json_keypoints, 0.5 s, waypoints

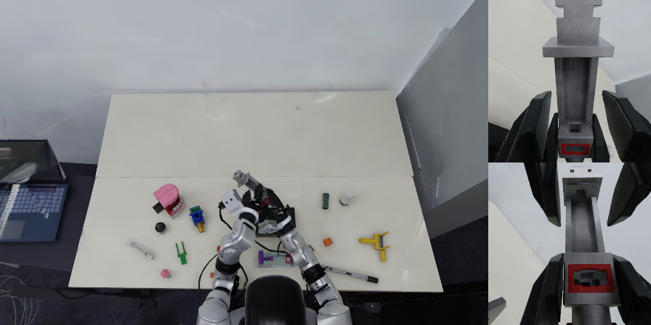R 369 0 178, 79 52 34, 11 -66 75, 34. L 373 30 208, 92 -21 -32, 11 -66 75, 43. Camera -9 57 1138, 45 0 -89, -2 -100 -1
{"right": {"points": [274.4, -62.5, 137.9, 365.8, 17.4, 158.2, 371.8, -18.1, 198.5]}, "left": {"points": [261.6, 55.3, 246.0, 376.0, 9.4, 231.4, 369.2, 51.1, 184.1]}}

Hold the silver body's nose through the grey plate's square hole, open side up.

{"right": {"points": [274.6, -62.6, 139.3, 368.1, 6.1, 171.4, 370.4, -7.0, 186.5]}, "left": {"points": [250.3, 57.3, 247.8, 364.5, 10.7, 232.8, 357.6, 53.3, 185.4]}}
